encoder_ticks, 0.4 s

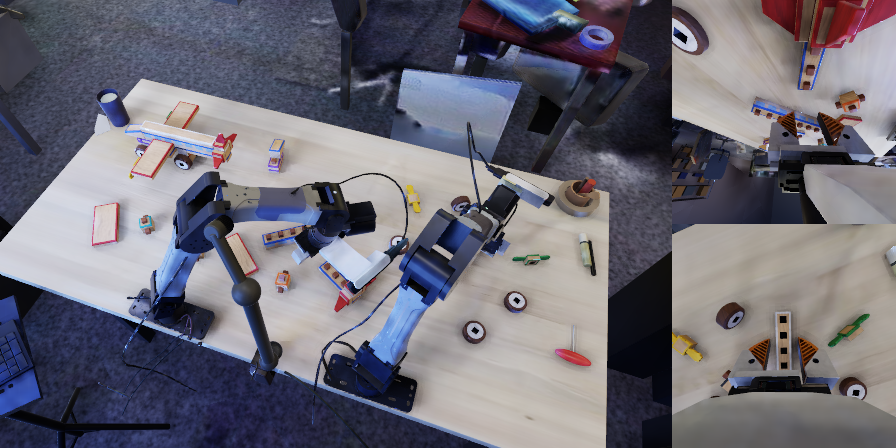R joints -22 115 73 -21 -3 -2, 441 -421 18, 45 -15 -88, -33 -95 -1, 56. L joints -56 118 97 -75 -19 63, 253 -23 74, 21 27 -94, -86 51 -5, 50. Camera -246 -248 1037, 51 17 -85, 32 -95 0
1797,3352,2884,1813,2018,2025,56,1412,3395,3148,1199,1835,2762,50

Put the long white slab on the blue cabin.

1797,3356,2890,1818,2016,2019,57,1412,3395,3148,1199,1835,2762,51
